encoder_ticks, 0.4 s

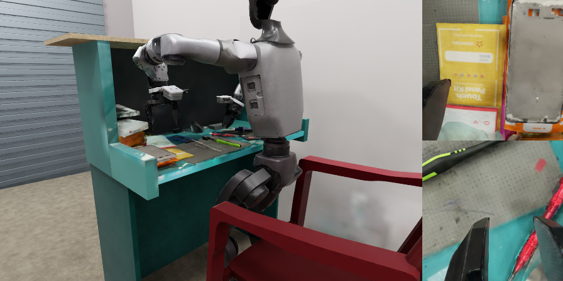R joints -37 -42 37 -30 28 75 30, 229 -55 58, 16 46 -87, 94 -35 -1, 29. L joints -69 93 -69 14 32 -91 -48, 166 283 118, -18 1 -98, 1 100 0, 81. Camera -523 729 276, 71 -66 -25, -68 -73 0
1625,1570,2466,1711,2364,2906,2387,29,1264,3103,1262,2204,2412,1010,1501,81

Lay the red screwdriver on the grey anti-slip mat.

1640,1686,2265,1891,3134,3101,1466,34,1264,3103,1262,2204,2412,1010,1501,81
